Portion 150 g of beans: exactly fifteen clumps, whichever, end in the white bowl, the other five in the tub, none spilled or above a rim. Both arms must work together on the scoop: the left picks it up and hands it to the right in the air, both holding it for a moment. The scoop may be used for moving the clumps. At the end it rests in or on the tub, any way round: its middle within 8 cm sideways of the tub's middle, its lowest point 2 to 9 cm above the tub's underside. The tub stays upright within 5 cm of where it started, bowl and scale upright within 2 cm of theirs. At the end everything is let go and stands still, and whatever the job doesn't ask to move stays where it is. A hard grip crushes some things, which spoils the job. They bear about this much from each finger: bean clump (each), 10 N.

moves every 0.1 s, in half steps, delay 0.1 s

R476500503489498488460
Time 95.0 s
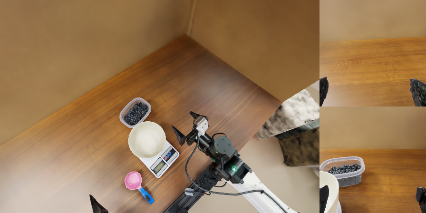C565 R521650305437511577577501563096 L430653227441511580581504559096

R450500507477496477460
R435492511471494470471
R435470517475498474489
R435464520477500477495
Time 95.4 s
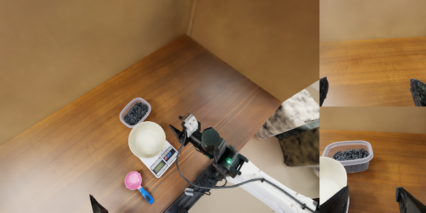C565 R513654304436533569573499568049 L430653227441511580581504559096

R432470517475500474500
R429472517475500474500
R427468516475498477500
R425468518475498477500
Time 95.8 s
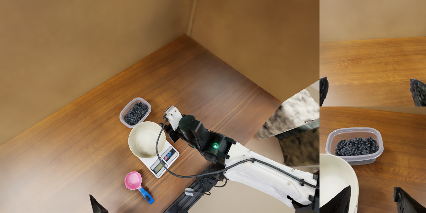C565 R503655306444558559571496571046 L430653227441511580581504559096

R422468515475498477500
R417468514474496480500
R416470513474494480500
R414474511472494480500
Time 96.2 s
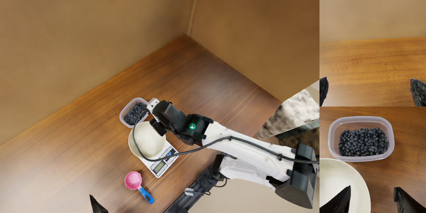C565 R491654309460580545568494573046 L430653227441511580581504559096

R410476507470492478500
R407478507469492480500
R407480507470492481500
R407482507470492481500
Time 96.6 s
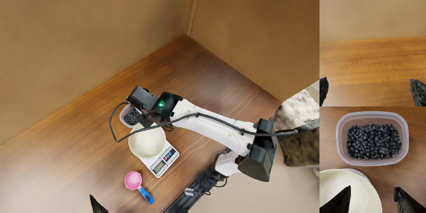C565 R480652310476593527565495576046 L430653227441511580581504559096

R409486505470492478500
R417500509474494483500
R427514514477496486500
R455534515484498490500
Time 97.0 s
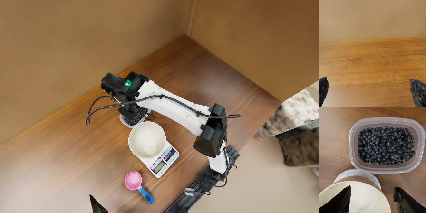C565 R469653312492599510562497578046 L430653227441511580581504559096

R472542519490498495500
R490540516492498497500
R493532517495498497500
R496528520
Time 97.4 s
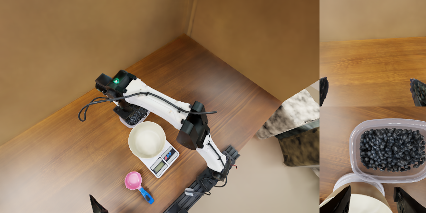C565 R466659314496600505562498579046 L430653227441511580581504559096

R495526518
R495524515497500500500
R498526513
R499532511495500497500
